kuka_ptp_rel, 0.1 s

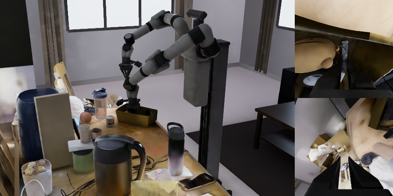R joints -64 92 -74 -104 -28 -40 -52, 306 -384 212, 0 1 -100, 66 75 1, 21. L joints -55 -27 -108 -33 124 49 17, 321 -152 20, -18 -13 -97, -56 -80 21, 13. Camera 913 1703 845, -32 -88 -34, -94 34 0

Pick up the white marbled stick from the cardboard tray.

R: GRIP(21.1)
L: PTP_REL {A1 -1.48, A2 0.81, A3 0.23, A4 -1.57, A5 1.04, A6 -0.06, A7 0.47}
L: GRIP(0.0)
